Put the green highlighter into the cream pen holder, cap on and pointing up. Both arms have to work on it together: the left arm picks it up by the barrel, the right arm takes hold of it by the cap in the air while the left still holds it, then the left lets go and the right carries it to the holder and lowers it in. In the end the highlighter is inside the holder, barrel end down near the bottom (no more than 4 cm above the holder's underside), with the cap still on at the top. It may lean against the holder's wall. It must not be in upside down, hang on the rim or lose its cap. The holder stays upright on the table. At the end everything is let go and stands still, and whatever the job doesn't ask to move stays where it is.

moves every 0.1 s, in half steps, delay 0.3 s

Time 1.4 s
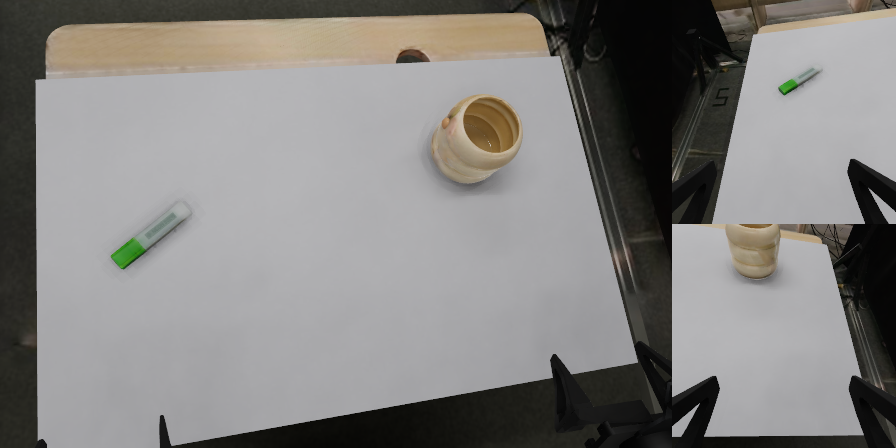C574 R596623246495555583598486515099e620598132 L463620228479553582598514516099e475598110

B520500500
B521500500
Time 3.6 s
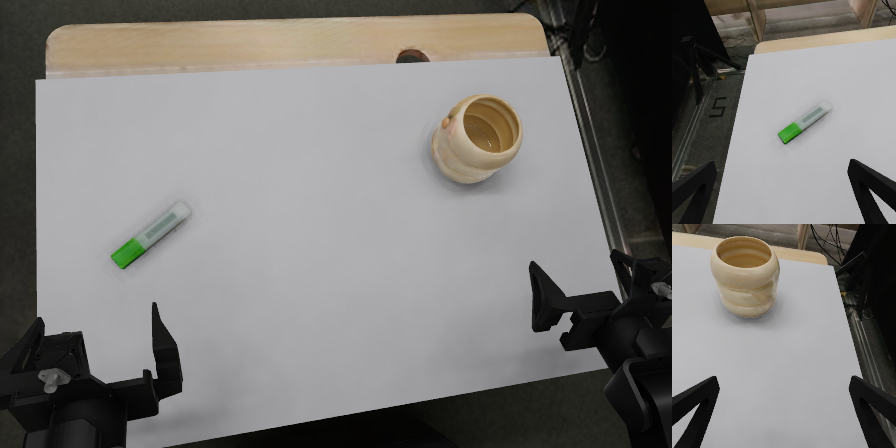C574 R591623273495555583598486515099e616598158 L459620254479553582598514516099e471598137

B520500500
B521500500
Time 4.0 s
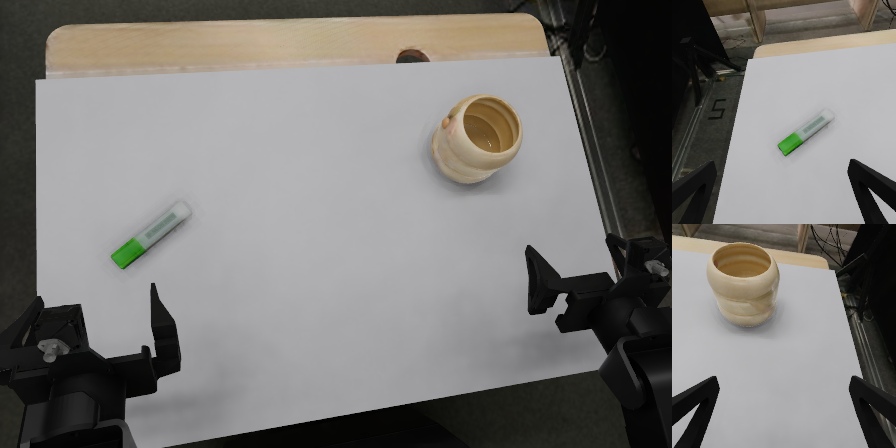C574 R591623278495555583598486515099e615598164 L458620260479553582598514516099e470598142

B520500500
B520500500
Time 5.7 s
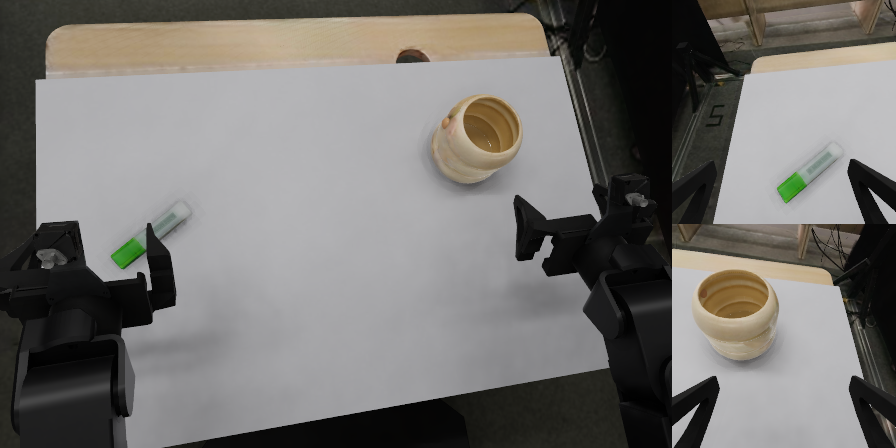C574 R588623293495555583598486515099e613598178 L457620274480554582598514515085e468598158

L505516519473522506500
L505520517473522506500
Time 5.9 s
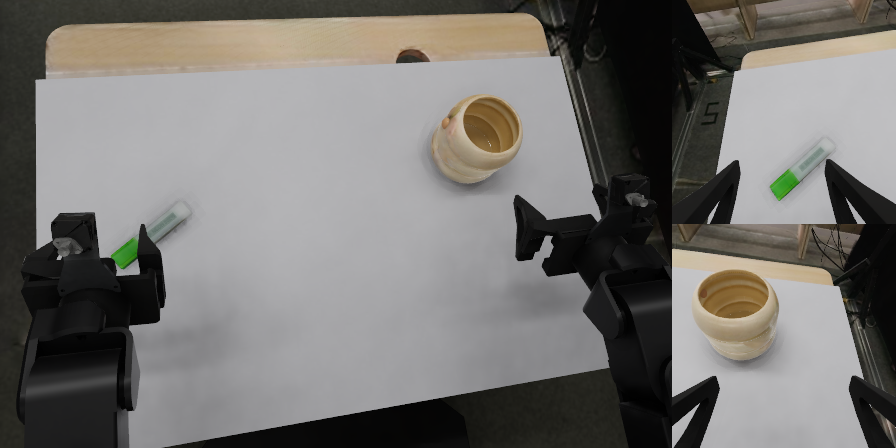C574 R588623293495555583598486515099e613598178 L460621276485560579599515507055e466597161

L500518514472522508500
L502518512471522505500
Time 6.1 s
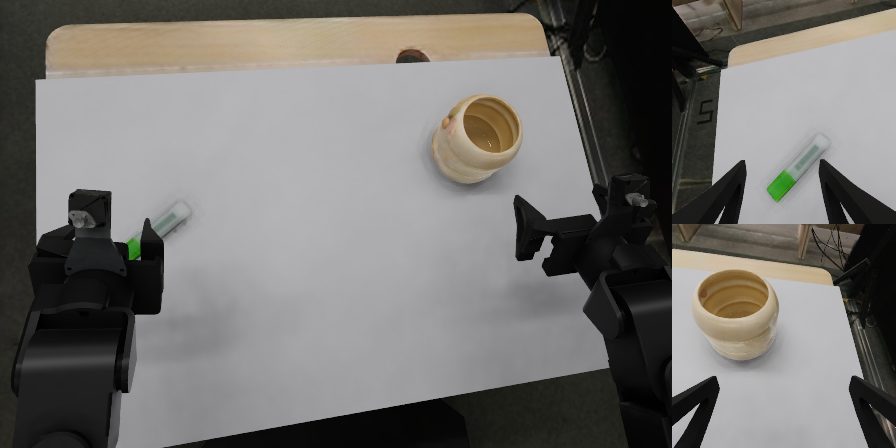C574 R588623293495555583598486515099e613598178 L461622278489565575599517499055e463596164

L498516512472520508500
L498516512472520508500
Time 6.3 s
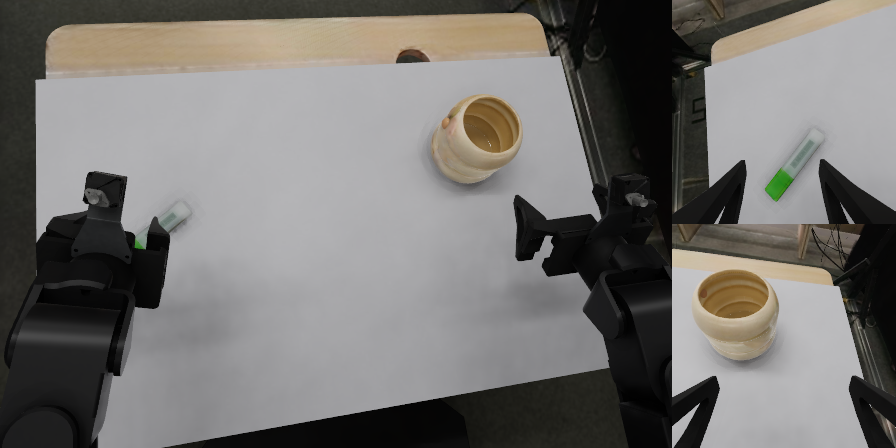C574 R588623293495555583598486515099e613598178 L463624280496574567597518486055e459593169

L501518508471522505500
L497518508471522505500
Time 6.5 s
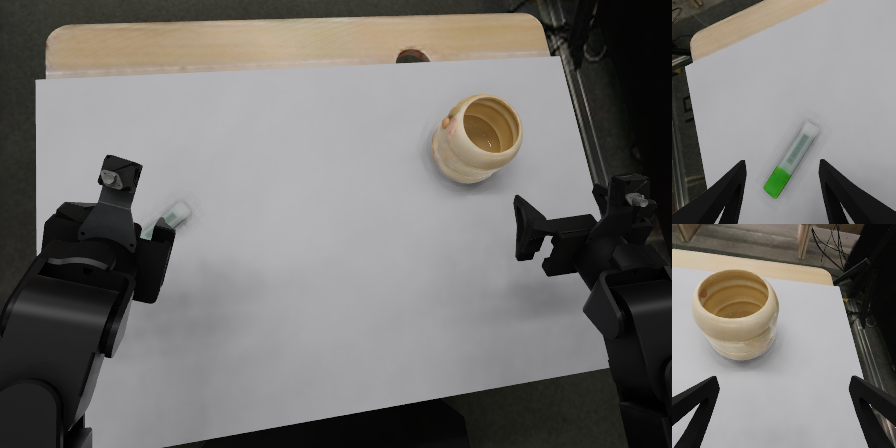C574 R588623293495555583598486515099e613598178 L463625281499580560595519477055e456591174

L493516507470520507500
L493518505470520507500
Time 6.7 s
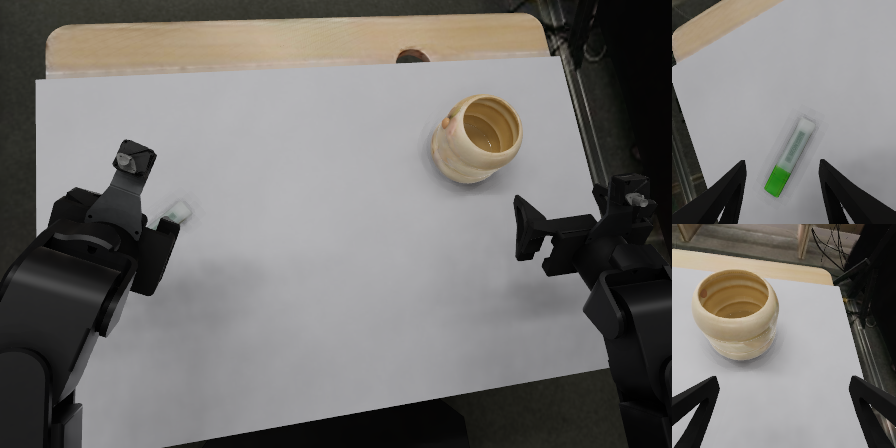C574 R588623293495555583598486515099e613598178 L465626282502586552592518466055e454588179

L495520505471520505500
L491520503469520505500
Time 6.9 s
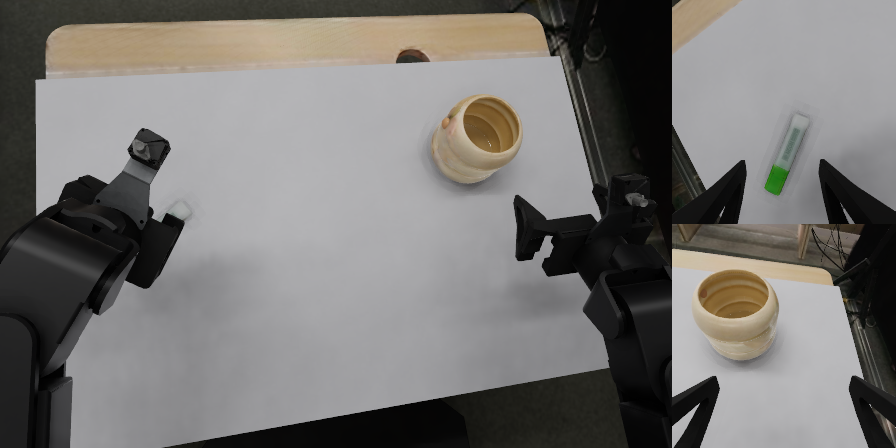C574 R588623293495555583598486515099e613598178 L465627282504590542589516457055e452585185

L492520501471520505500
L492522501471518505500
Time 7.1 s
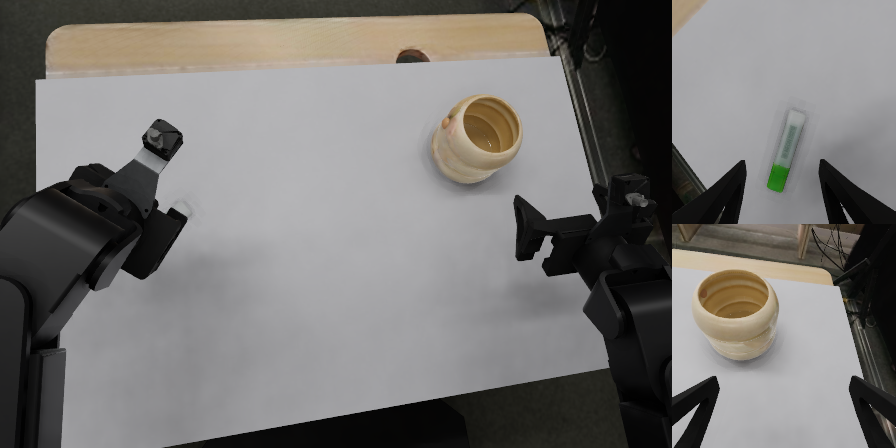C574 R588623293495555583598486515099e613598178 L466628283506593536585514450055e451582189

L496518497479510503500
L498518498481508503500
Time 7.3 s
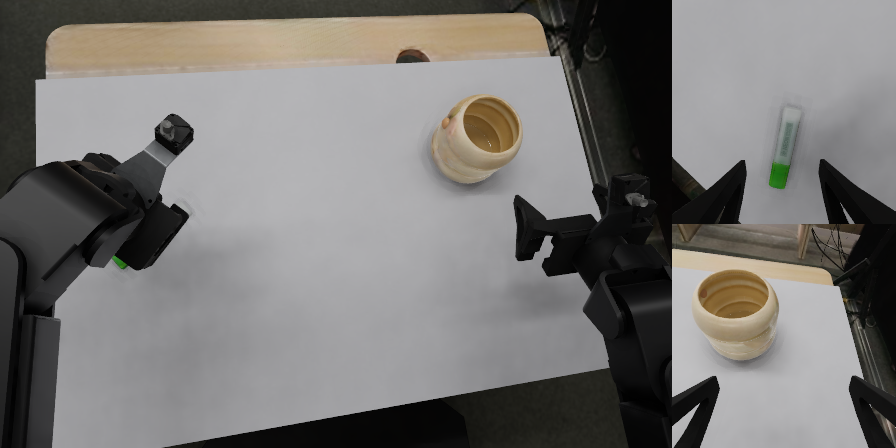C574 R588623293495555583598486515099e613598178 L466630284506597524579510440055e450577196

L509520497479514503500
L508520499479514503500
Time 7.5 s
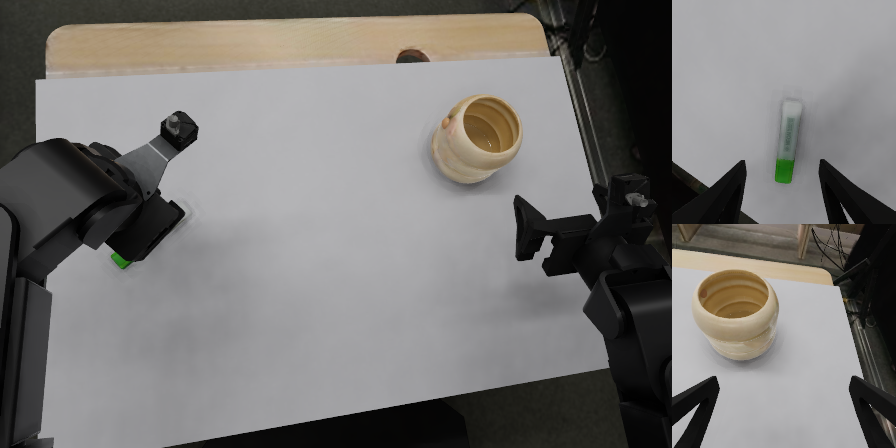C574 R588623293495555583598486515099e613598178 L464631284505598518577507436055e450575200

L504510501488506502500
L501508496494500501500
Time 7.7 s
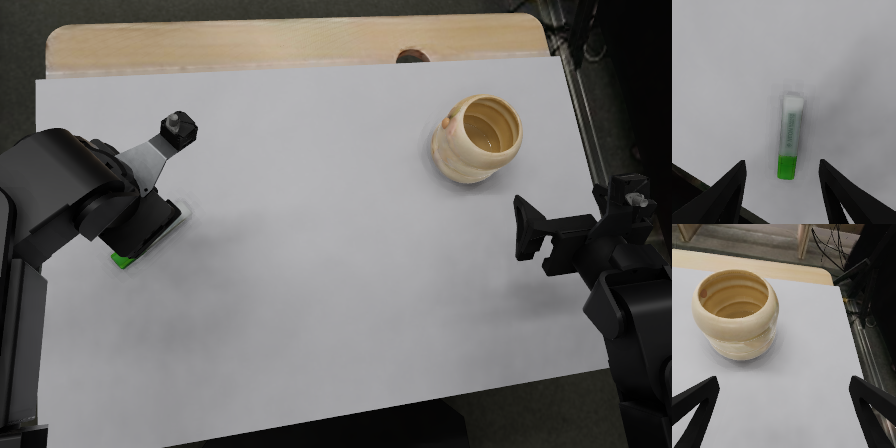C574 R588623293495555583598486515099e613598178 L464632283505599511574504433055e450572203

L503508494
L503506494
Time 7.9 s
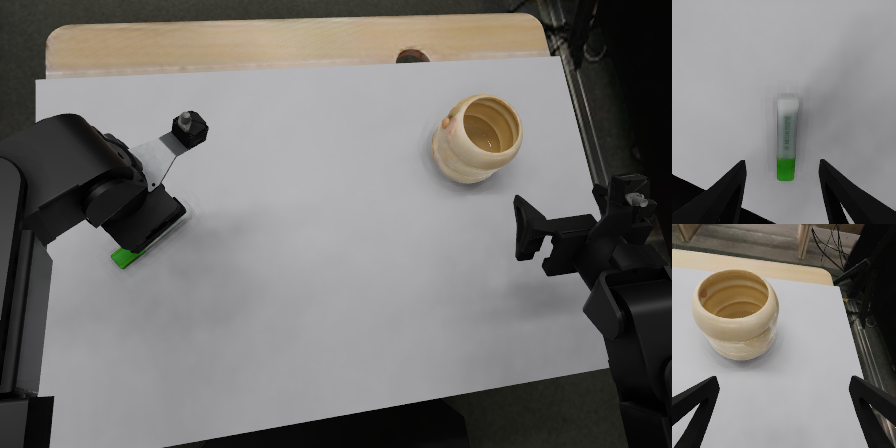C574 R588623293495555583598486515099e613598178 L465633285504600506571501430055e451569208

L503506494
L505506495
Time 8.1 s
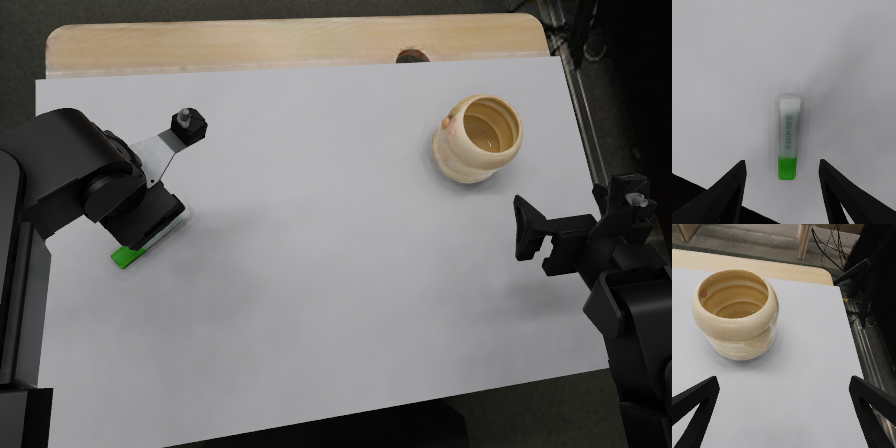C574 R588623293495555583598486515099e613598178 L465633285504600505571501430055e451568208

L505506495
L505506497
L503504496
hold
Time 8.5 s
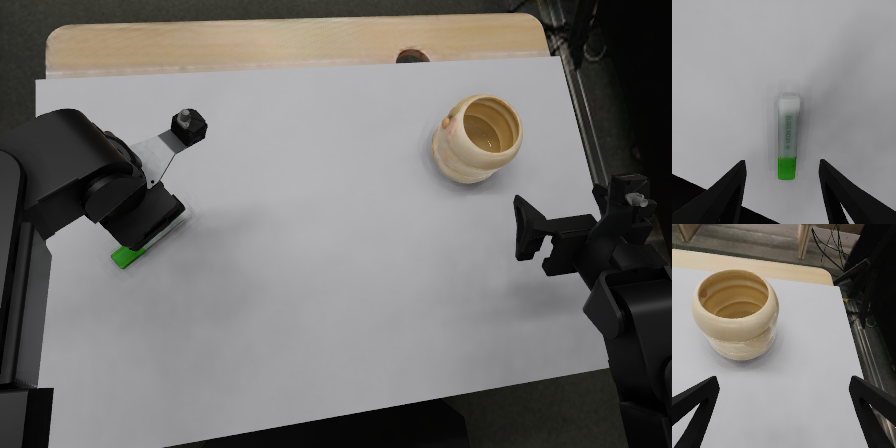C574 R588623293495555583598486515099e613598178 L465633284504600505571501430055e451568208

hold
hold
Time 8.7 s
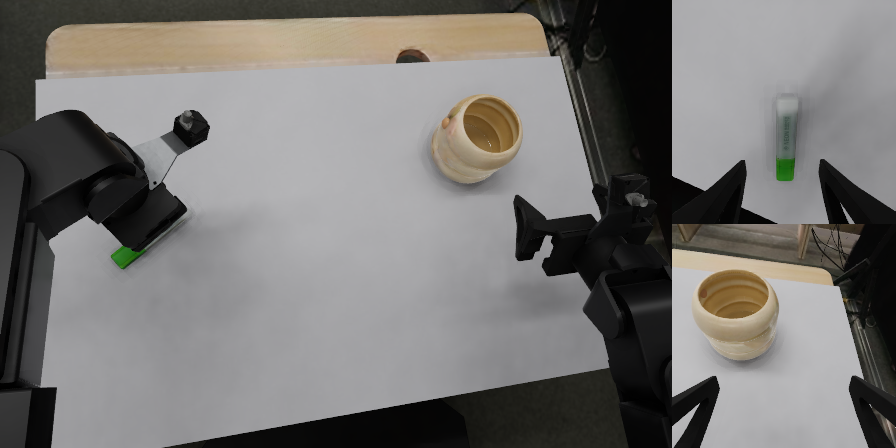C574 R588623293495555583598486515099e613598178 L465634284504600504571500430055e451568208

hold
L502512502
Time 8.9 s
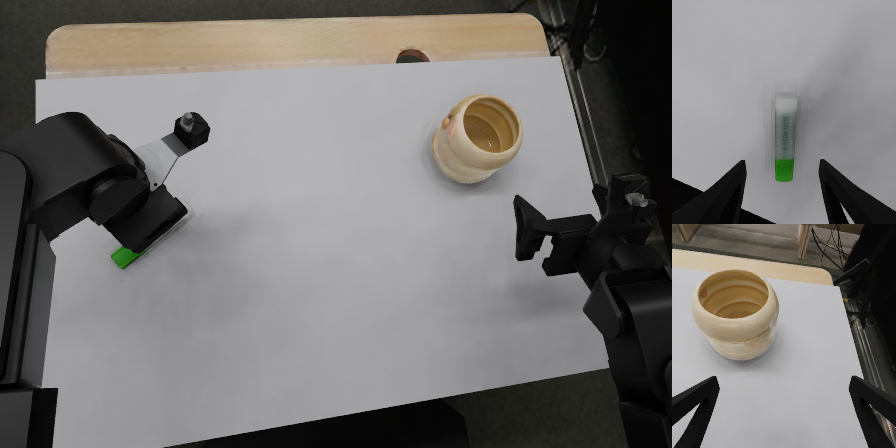C574 R588623293495555583598486515099e613598178 L465634284504600504571500430055e452568208

L504526503
L504540499498502502500
L502536502
L499526504
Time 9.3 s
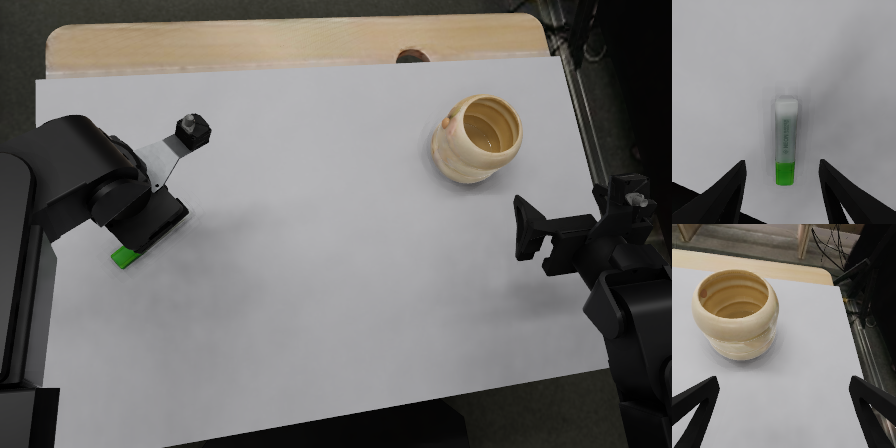C574 R588623293495555583598486515099e613598178 L465636284505600505571500429055e452568209

L495514503
L495512503
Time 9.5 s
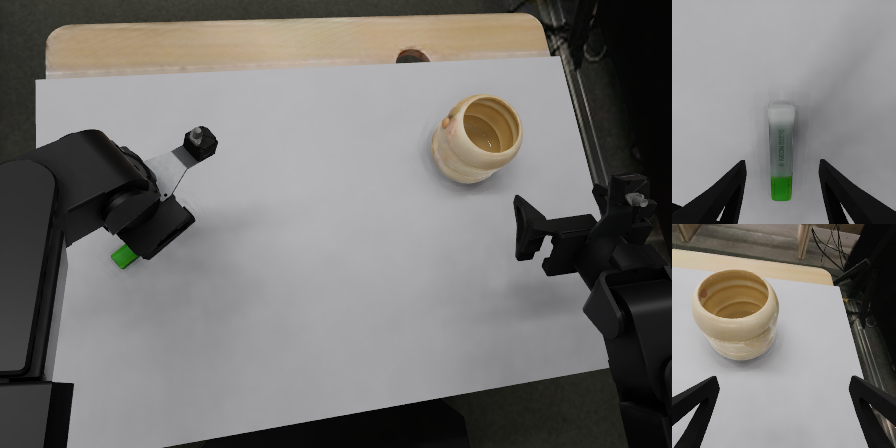C574 R588623293495555583598486515099e613598178 L467642283505600505570500428055e453567210

L497512506
L499510504
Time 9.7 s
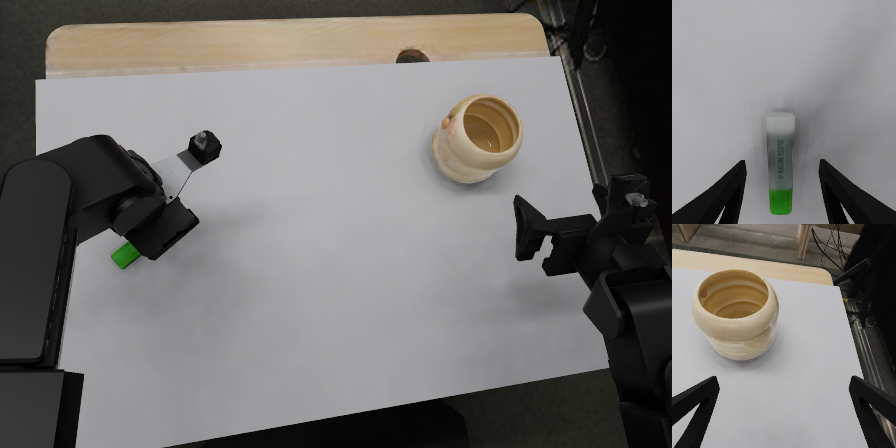C574 R588623293495555583598486515099e613598178 L467644283504600504570500428055e454566212

L497510504
L495508505
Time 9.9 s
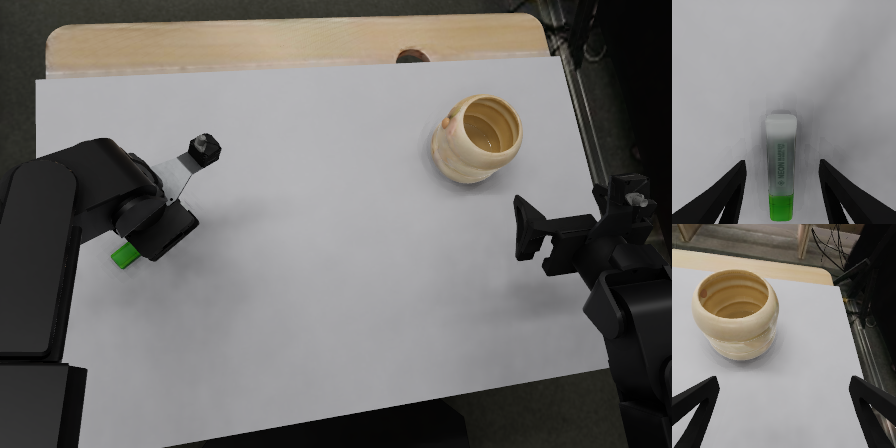C574 R588623293495555583598486515099e613598178 L467646284504600504570500429055e455565213

L497506506
L497508504
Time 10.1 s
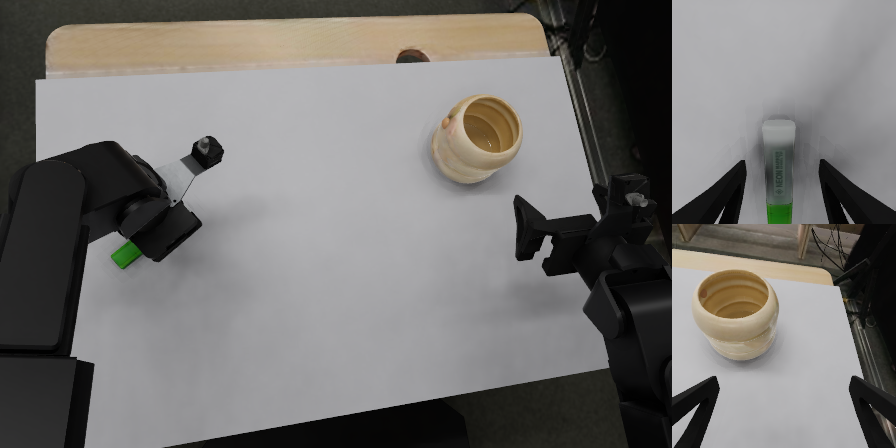C574 R588623293495555583598486515099e613598178 L467648283505600504570500428055e456564215

L497504504
L493498503
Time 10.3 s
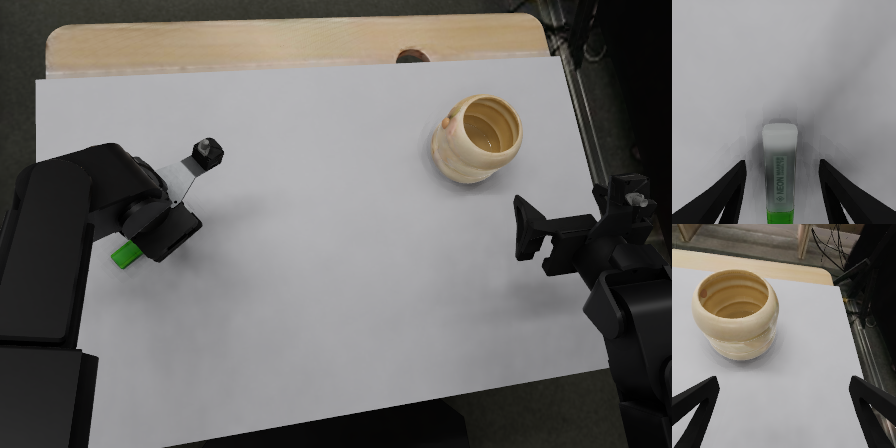C574 R588623293495555583598486515099e613598178 L467649284504600504570500429055e457563216

L493494505
L495492507
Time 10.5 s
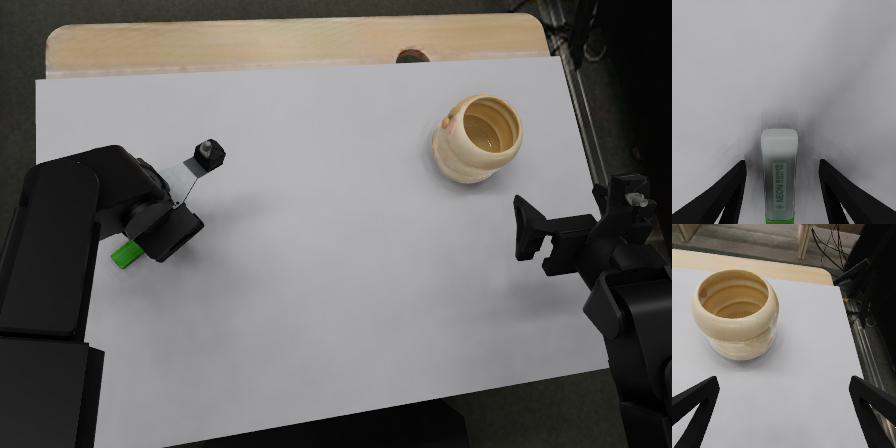C574 R588623293495555583598486515099e613598178 L467650283505600504570500429055e458562217

L495492507
L495492507
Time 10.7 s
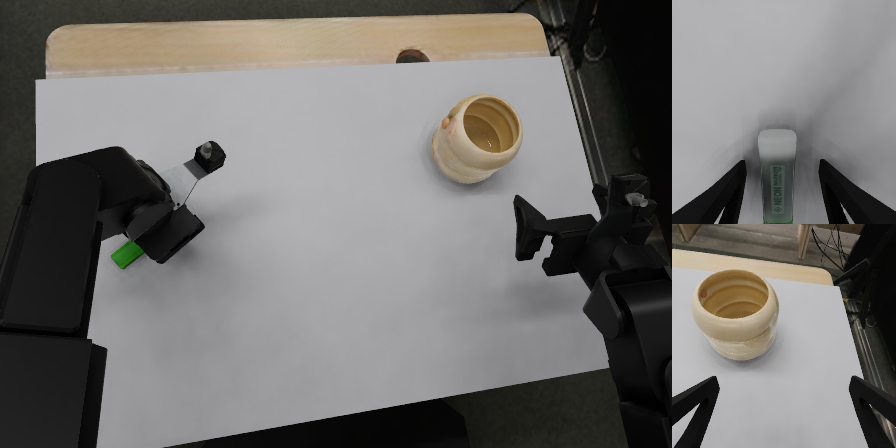C574 R588623293495555583598486515099e613598178 L467650283504600504570499429055e458562218

L497494506
L500496502
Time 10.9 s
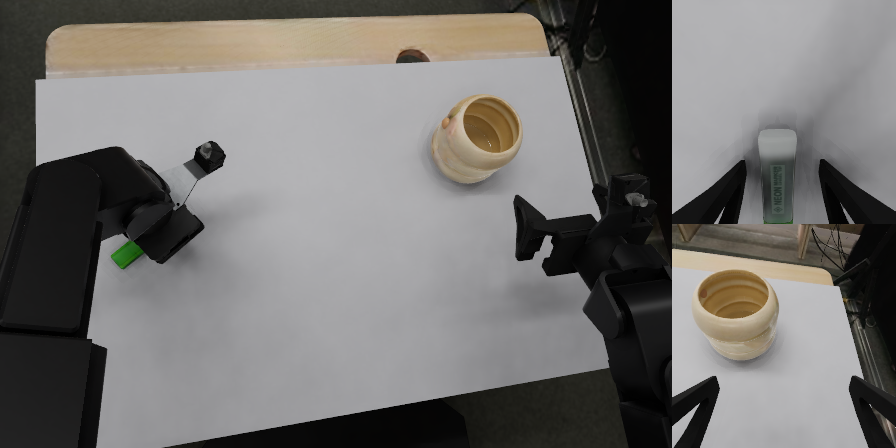C574 R588623293495555583598486515099e613598178 L467650283504600503570500429055e458562218

hold
hold
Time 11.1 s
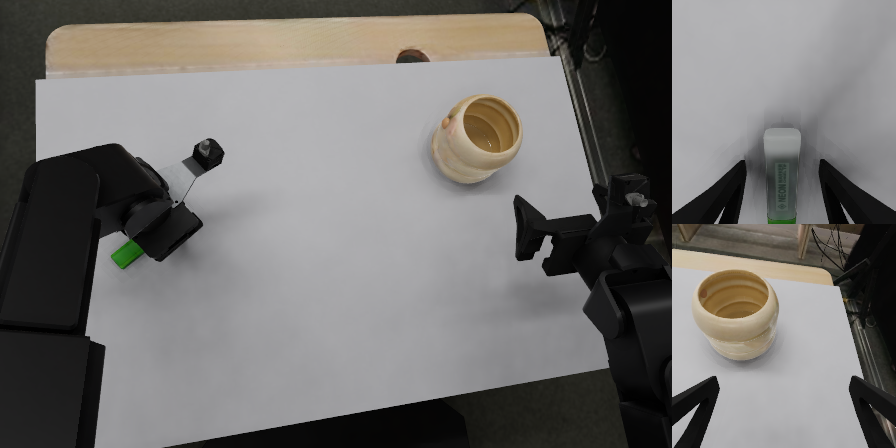C574 R588623293495555583598486515099e613598178 L467650284504600504570500429055e458561218

hold
R500498500500500500460 L500498502500502498460
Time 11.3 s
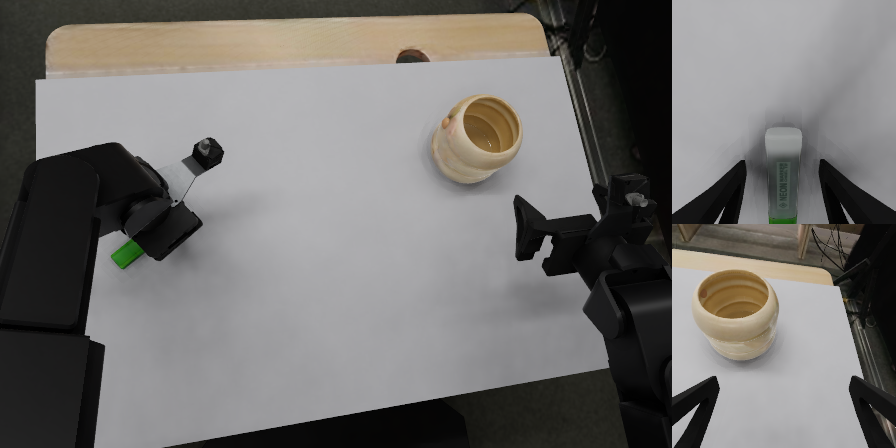C574 R588623293495555583598486515099e613598178 L467650284504600504570500429055e458561218

R500498500500500500460 L498498502500502498460
R500498500500500500465 L494498497498500502460
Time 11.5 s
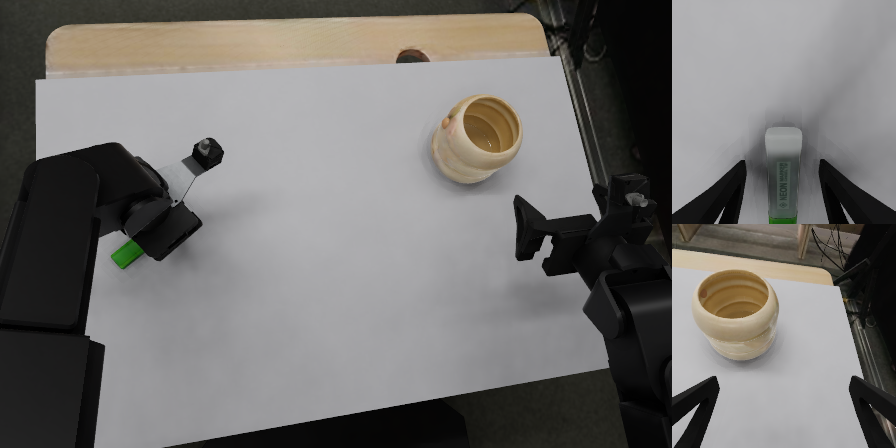C574 R588623293495555583598486515099e613598178 L466650284504600504570500429055e458561218

R500498500500500500485 L500500498500500500478
L504500501502500498478
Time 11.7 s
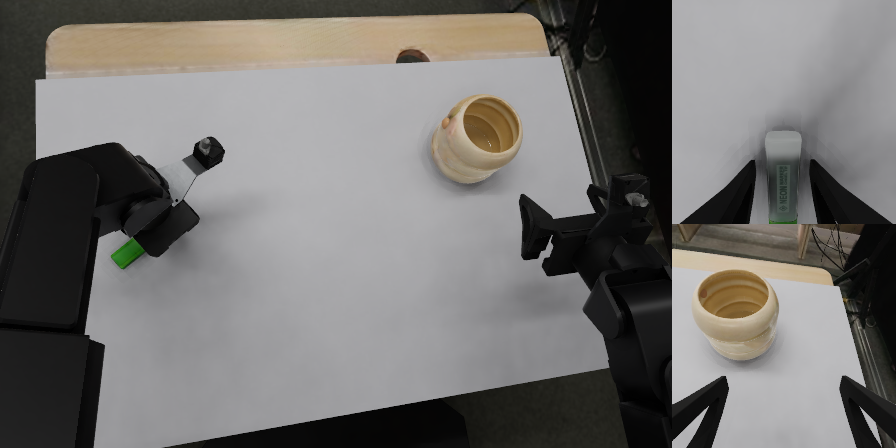C574 R588623293495555583598486515064e613598178 L467649285505600505570500428023e458561218

L502500500500500498478
hold
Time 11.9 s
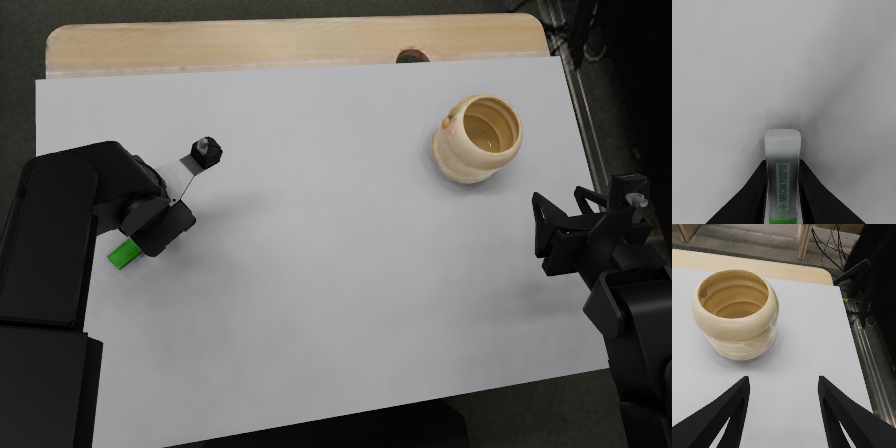C574 R588623293495555583598486515049e613598178 L466649284504600504570500428023e458561218

L496500497
L500476498498496498490
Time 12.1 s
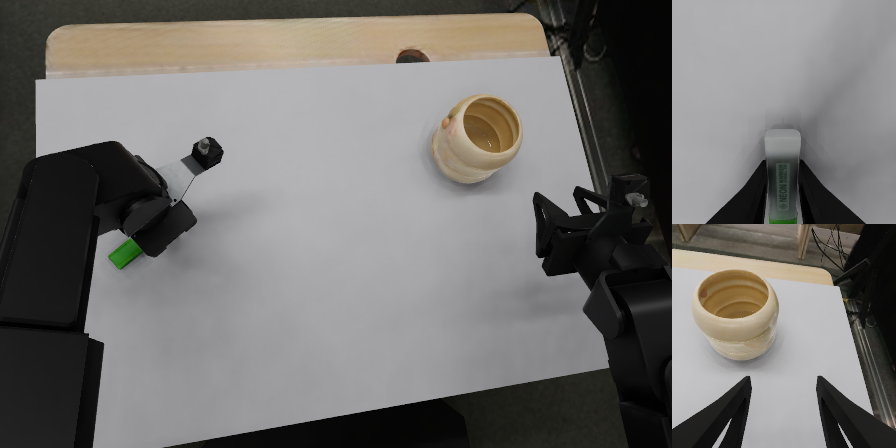C574 R588623293495555583598486515049e613598178 L466649284504600504570500428023e458561218

L500452498497492495490
L510438514503484484490
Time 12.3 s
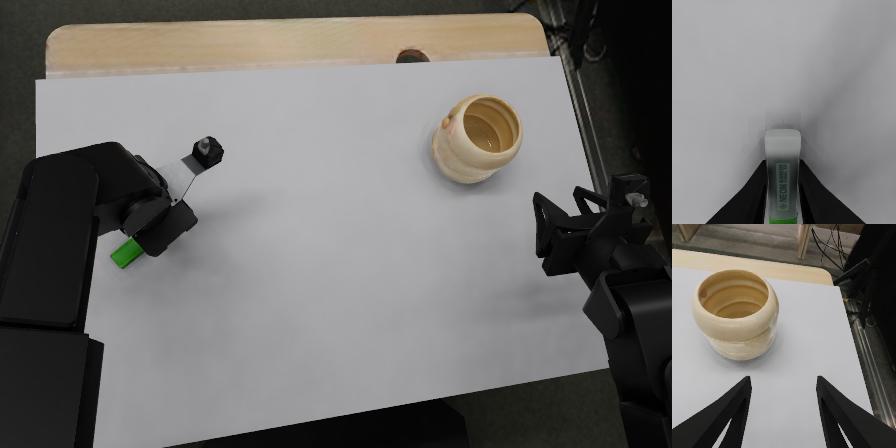C574 R588623293495555583598486515049e613598178 L467650285505600505570500428023e458561218

L507430517502474478490
L511436518500470478490
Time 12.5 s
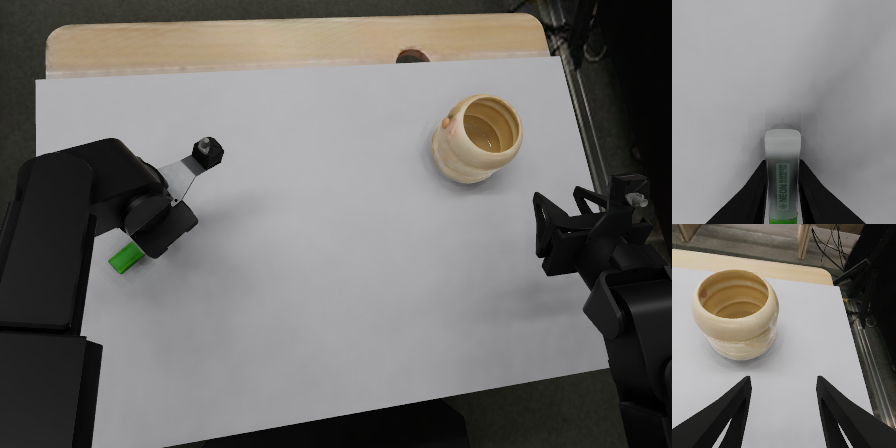C574 R588623293495555583598486515049e613598178 L468646282505600499572496431023e457564215

L512446514500470478490
L515458506496472477490
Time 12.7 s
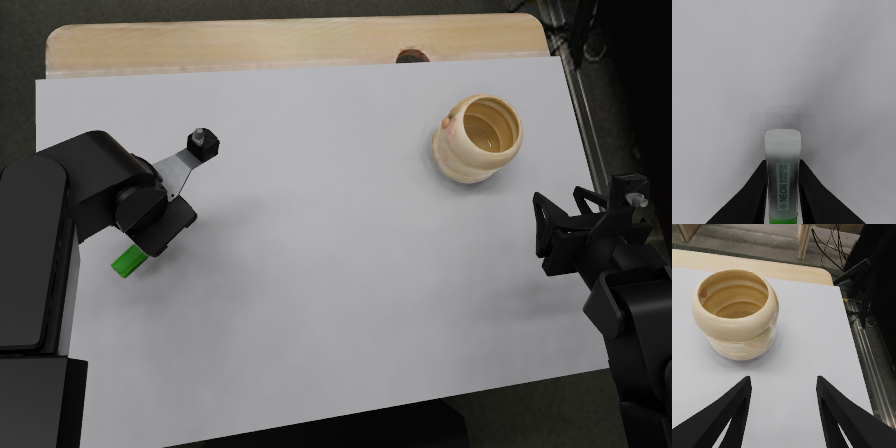C574 R588623293495555583598486515049e613598178 L469642282511599498576490436023e455566213

L519460509496472477490
L522460512496472475490
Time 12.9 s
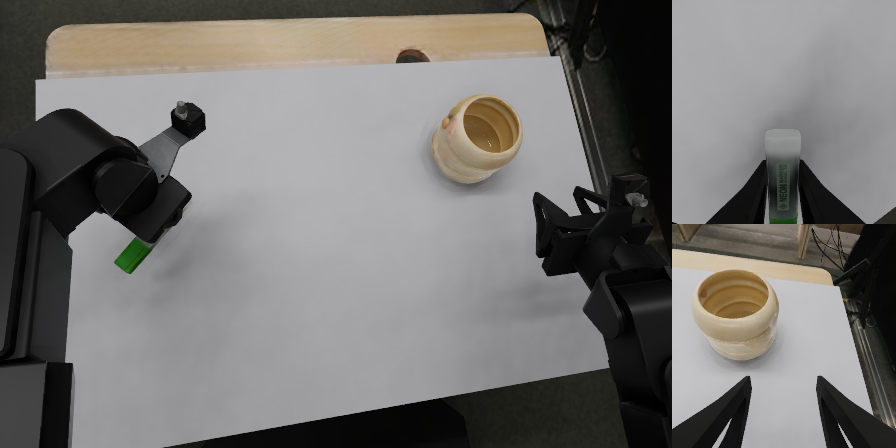C574 R588623293495555583598486515049e613598178 L470636284519598498582483445023e455568210

L533462511498472475490
L533468509496472477490
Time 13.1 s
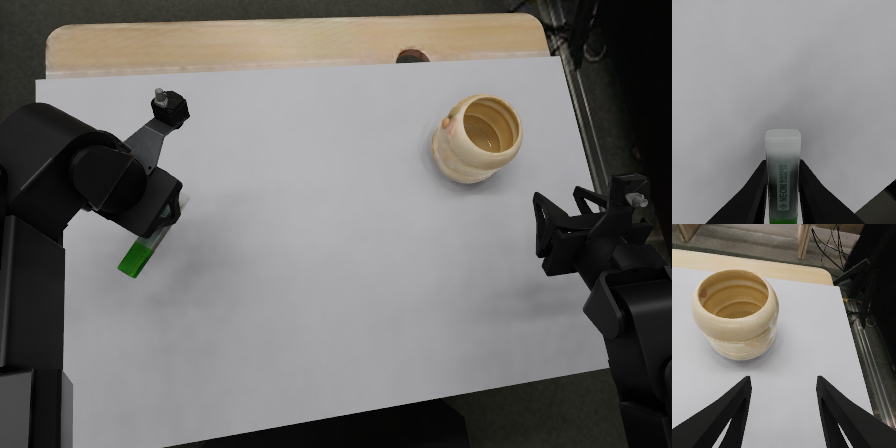C574 R588623293495555583598486515049e613598178 L470631283529596497586472458023e455570208

L533468509496472475490e508516485
R486484496503498505500 L529466511498472475490e500510486
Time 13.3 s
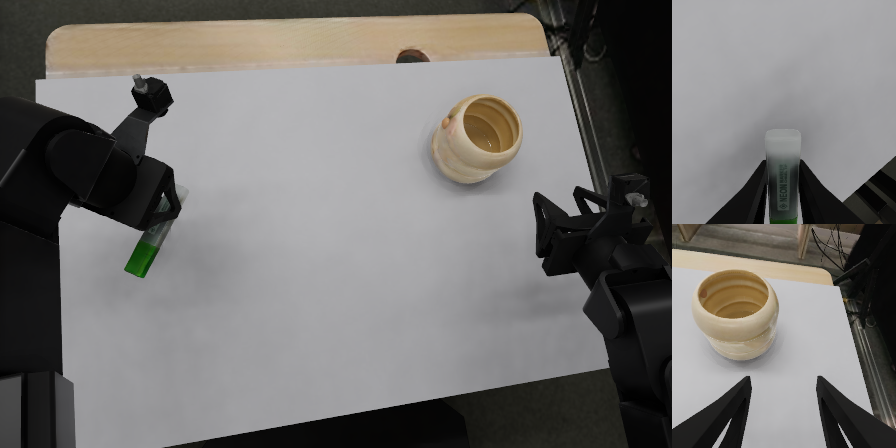C574 R588623293495555583598486515049e613598178 L472628284538593498588464469023e457572207

R471470493505494507500 L517472505496476485490
R454458484508492513500 L520476503495474483490
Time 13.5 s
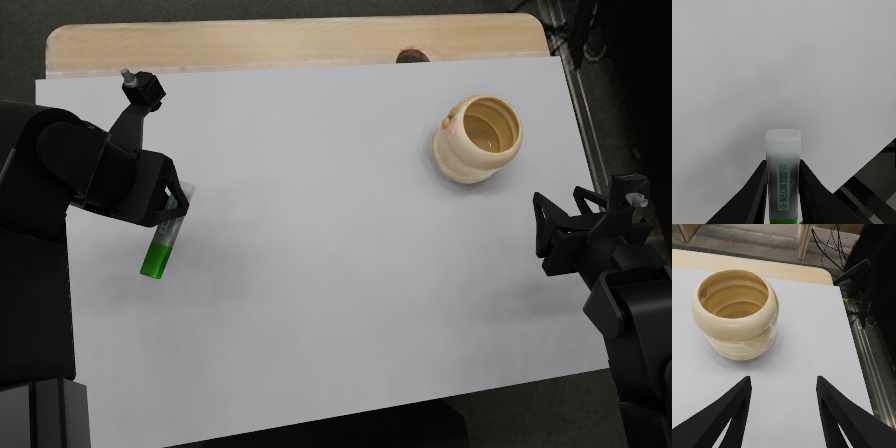C574 R588623293495555583598486515049e613598178 L477625285549587500586452481023e458574206

R437452478511490518500 L516478503494476485490
R449468478508492511500 L504482503499486492490
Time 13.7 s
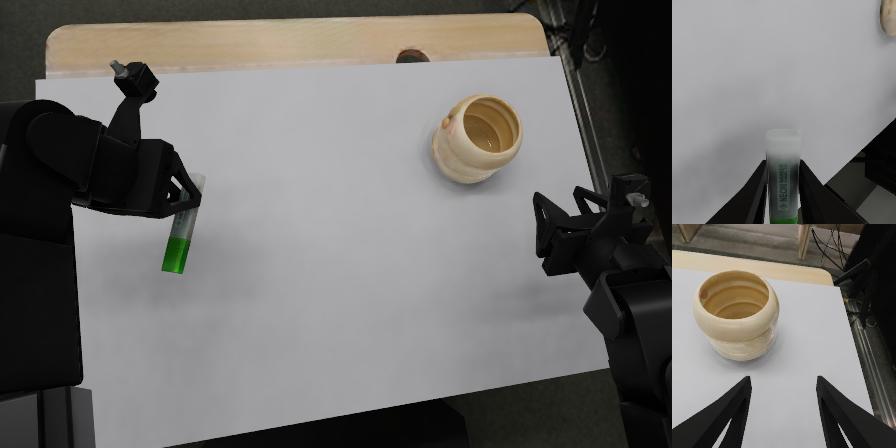C574 R587621293494555583598487516049e612598178 L480622285555583503583445491023e458576205

R449470476508490511500 L506482503500484490490
R443466475512488516500 L512480504495476483490e490506484
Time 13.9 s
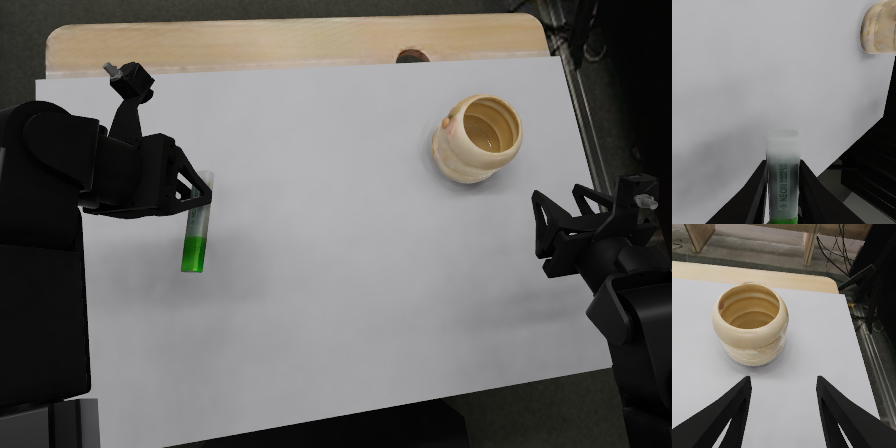C574 R582617291488551585598492519049e611598176 L482621285561579506579439501023e459577203

R451474478508492513500 L512484504498484488490e484500489
R448478473506490515500 L504488501497486495490
